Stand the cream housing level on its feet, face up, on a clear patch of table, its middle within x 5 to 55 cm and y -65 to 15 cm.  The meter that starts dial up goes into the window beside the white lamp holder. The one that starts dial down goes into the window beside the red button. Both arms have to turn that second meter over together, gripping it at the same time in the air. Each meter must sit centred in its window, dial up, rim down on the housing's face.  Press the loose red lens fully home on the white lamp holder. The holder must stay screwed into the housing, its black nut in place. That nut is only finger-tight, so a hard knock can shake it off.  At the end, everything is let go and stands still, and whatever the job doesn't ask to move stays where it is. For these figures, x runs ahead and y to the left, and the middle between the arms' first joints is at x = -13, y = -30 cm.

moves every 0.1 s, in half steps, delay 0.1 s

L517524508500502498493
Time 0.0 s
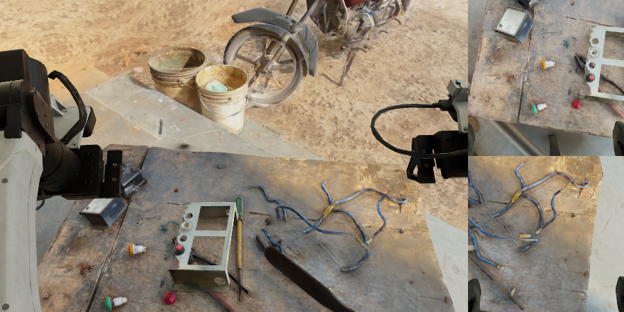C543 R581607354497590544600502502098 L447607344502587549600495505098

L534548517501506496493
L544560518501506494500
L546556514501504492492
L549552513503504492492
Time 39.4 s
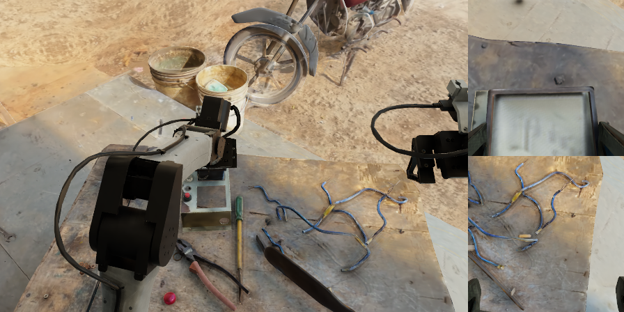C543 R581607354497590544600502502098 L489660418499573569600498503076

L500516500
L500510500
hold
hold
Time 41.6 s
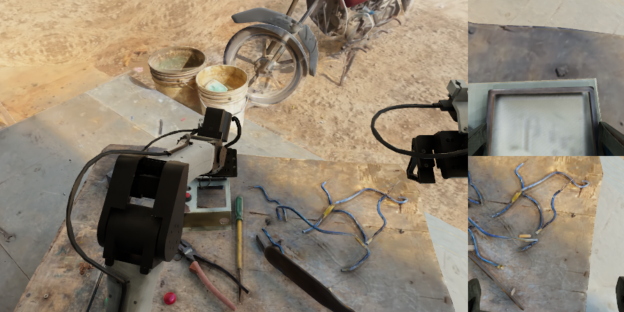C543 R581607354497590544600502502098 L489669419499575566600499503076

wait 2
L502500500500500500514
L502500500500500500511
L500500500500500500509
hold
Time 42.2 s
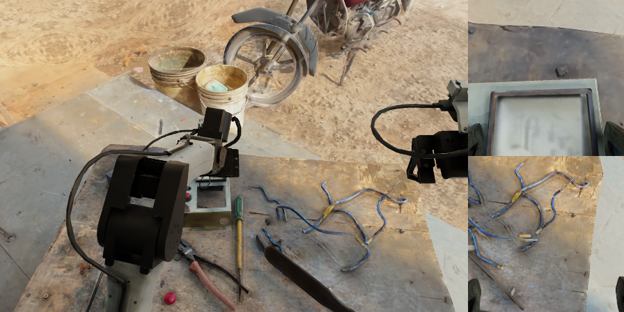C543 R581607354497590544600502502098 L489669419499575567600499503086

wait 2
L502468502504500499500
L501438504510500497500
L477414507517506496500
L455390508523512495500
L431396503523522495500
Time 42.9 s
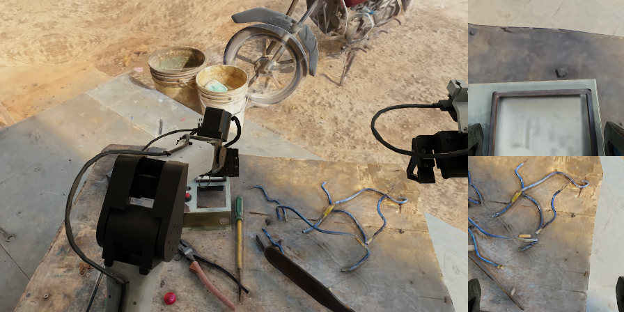C543 R581607354497590544600502502098 L487666419501573569600497501086

L411418500518528498500
L410450494512534502500
L449468491506532503500
L459468490508536501500
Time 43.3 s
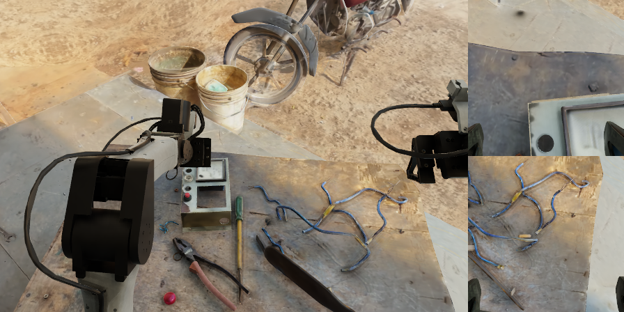C543 R581607354497590544600502502098 L470660420508569572600496493086

L453458492512538502500
L439456490512542500500
L448452493514532502500
L450450493514534502500
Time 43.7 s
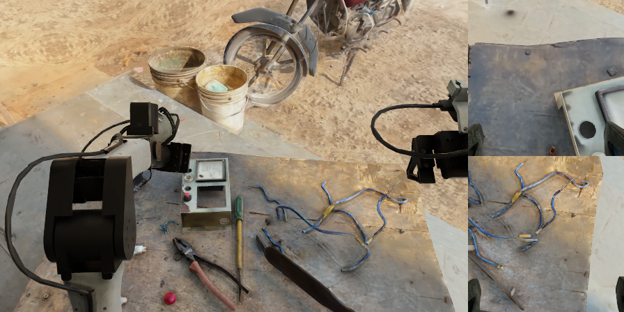C543 R581607354497590544600502502098 L459661418518568571598495480086

L451452491514538502500
L445450492514542500500
L451446503518532500500
L448450509520534503500
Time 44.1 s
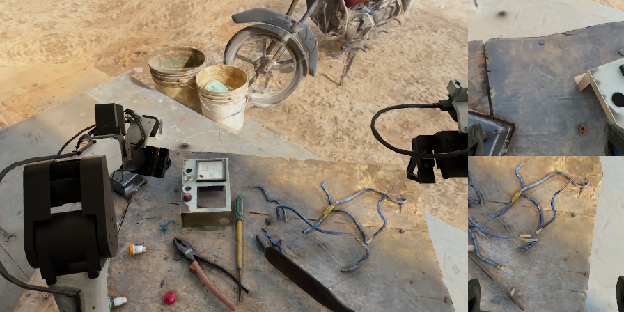C543 R581607354497590544600502502098 L448658416528567569594494467086

L449468503514538502500
L449476505512540502500
L449478505514532502500
L464490509516528502500
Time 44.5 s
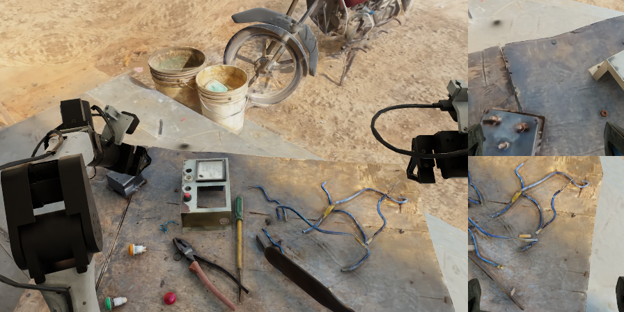C543 R581607354497590544600502502098 L438658415537566566589494455086

L483498510514524500500
L488504511510520499500
L487506508508516499500
L485500508510514501500
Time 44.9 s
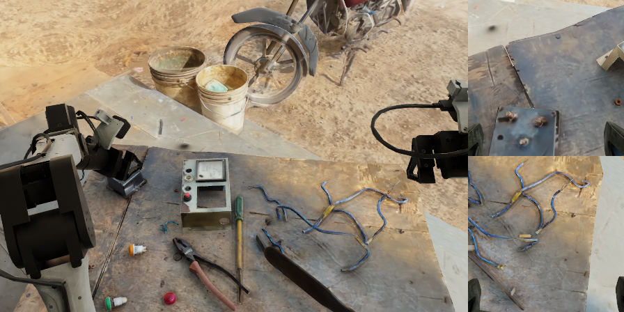C543 R581607354497590544600502502098 L436661416543564564585495448086

L487494508510512501500
L487492508508510501500
L487492508508510499500
L487494508508508499500
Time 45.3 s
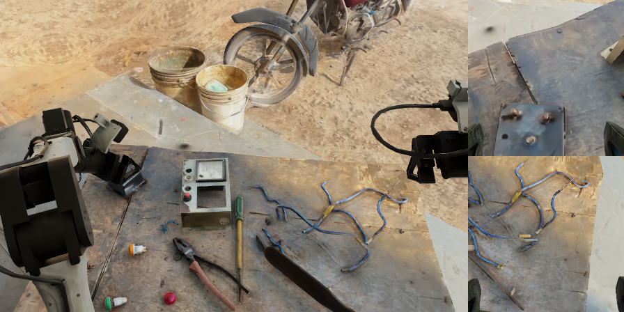C543 R581607354497590544600502502098 L434663416544563563584496445086

L487494506506508499500
L489490507506506499500
L493484507508506499500
L495482505508506499500
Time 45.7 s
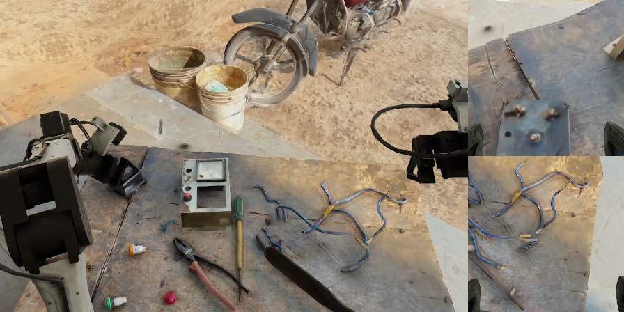C543 R581607354497590544600502502098 L433665416545563563583496444086

L495482505508506501500
L495482505506504501500
L493482507506504501500
L495484505506504499500
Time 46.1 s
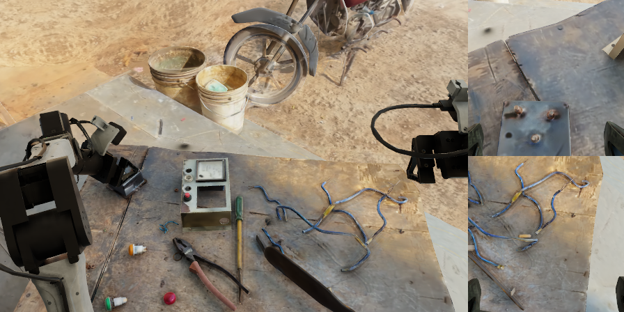C543 R581607354497590544600502502098 L433664417546562563582497443086

L498490502
hold
hold
hold
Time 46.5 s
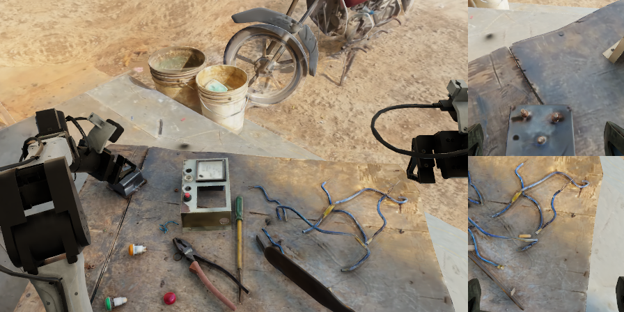C543 R581607354497590544600502502098 L432662417547561564582497442086

hold
hold
L503518505498500502500
L509536507496502501500
L509550509
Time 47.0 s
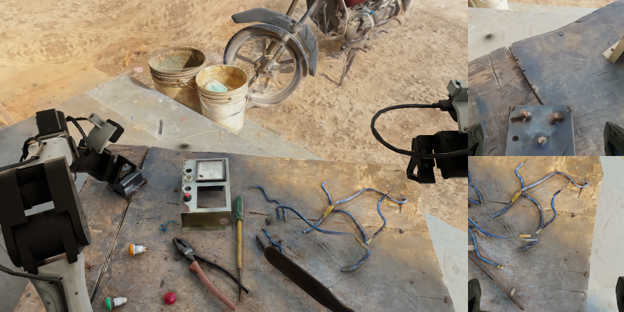C543 R581607354497590544600502502098 L432664417548561563581497442086

L507552509
L505536509
L505528505
L504528503
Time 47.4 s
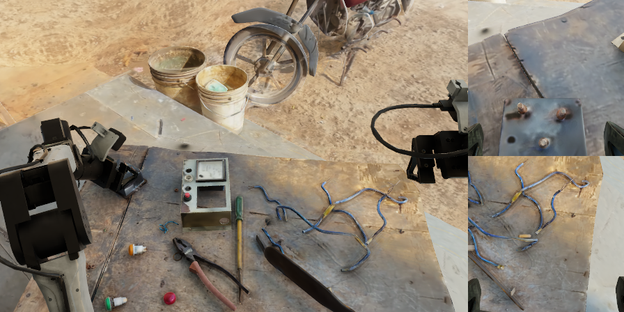C543 R581607354497590544600502502098 L432670418548561563581496442086

L506532501
L506536499
L506534499
L506532499
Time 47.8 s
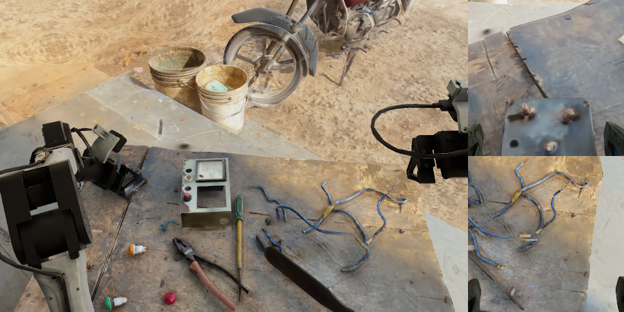C543 R581607354497590544600502502098 L431673419548561563581497442086

L506532499
L506528499
L506522497
L506518497
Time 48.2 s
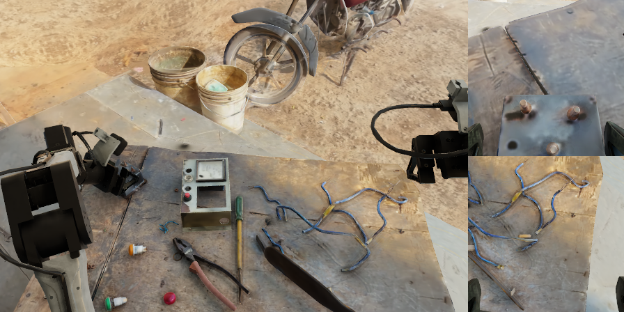C543 R581607354497590544600502502098 L431676419548561563581496442086

L506514497
L506514497
L506514497
L507514495
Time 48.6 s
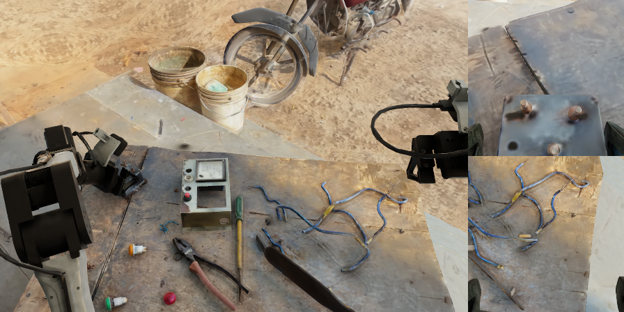C543 R581607354497590544600502502098 L431676420547561563581497442086

L507516493
L507512495
L504506499
hold
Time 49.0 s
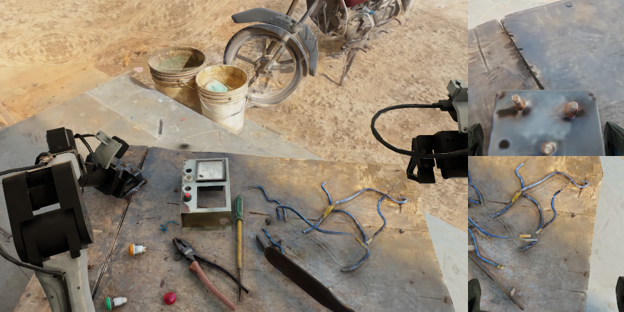C543 R581607354497590544600502502098 L432677419547562562581496442086

hold
hold
hold
L500500500498500500460
L500500500498500500460
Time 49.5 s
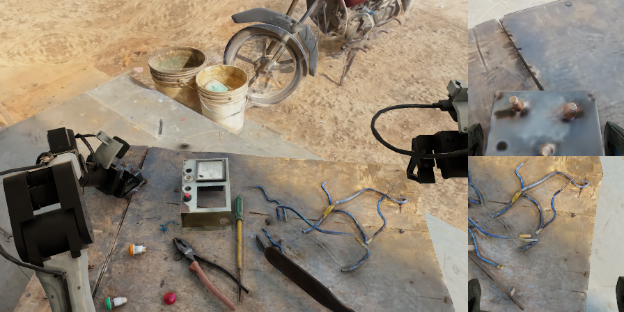C543 R581607354497590544600502502098 L432678419547562562581497442066

L500498500500500500460
L500498502500500500460
L500498500500500500460
L500498500500500500460
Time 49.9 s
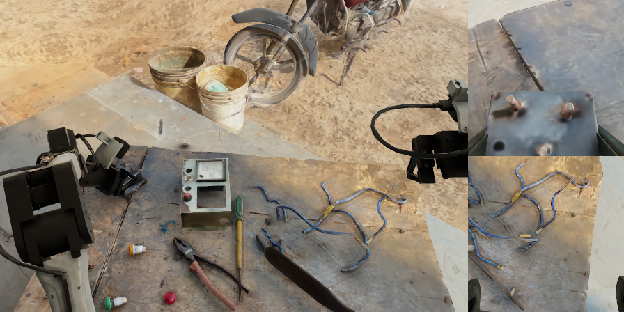C543 R581607354497590544600502502098 L432678419547562562581496442063

R482498502502502512500 L497468504504500503490
R461494503503504525500 L497438508509500505490
R457494502504506529500 L497428510511500506490
R451492503504506533500 L497398510513500506490
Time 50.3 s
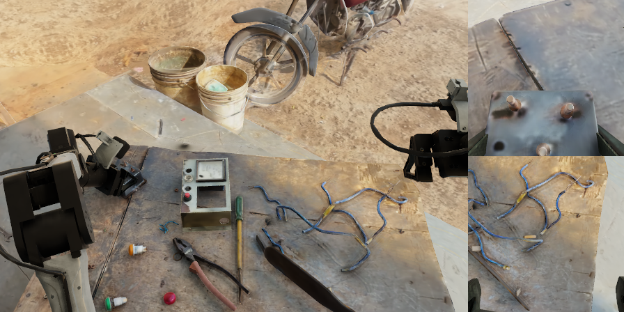C543 R577607354491589545600510501098 L432677418547563561581496442063

R449490503505506535500 L497370508513500506490
R445490501505506539500 L496344512517500506490
R460494499504506529500 L495350522523500507490
R458492498502506531500 L498338518525500507490
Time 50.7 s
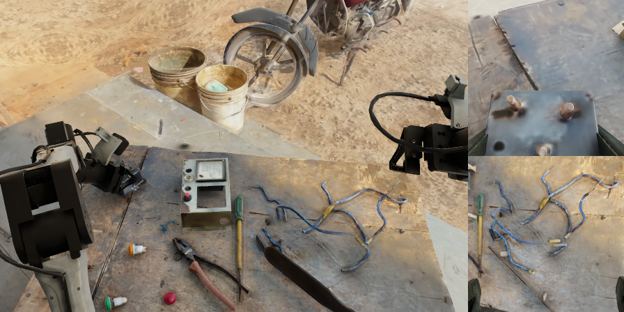C543 R572606355481586547597523499098 L432671417547565560582494442063

R454492500504506533500 L505338505520500503490
R447492501503506537500 L510334499518498500490
R458494496502504529500 L505352507522498503490
R458492496502506529500 L514350498518496498490
